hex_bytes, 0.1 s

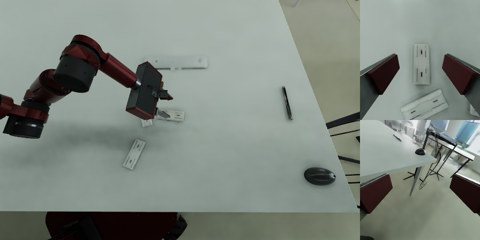R 209 470 -253, 71 37 59, 70 -29 -66, 91. L -47 481 242, 54 84 -6, -12 1 -99, 67. Camera 559, 0 93 37, 100 0 0

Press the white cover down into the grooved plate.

done
